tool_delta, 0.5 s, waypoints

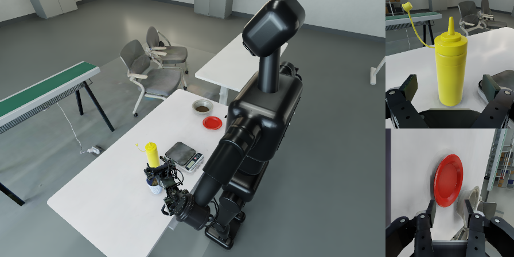R 238 937 1020, -80 55 24, -52 -84 15, 46. L -187 867 628, -43 26 87, 90 0 44, 87. Camera 1010, 0 71 71, 100 0 0

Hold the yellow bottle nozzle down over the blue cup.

R500500500500500500499 L500502524500500500501
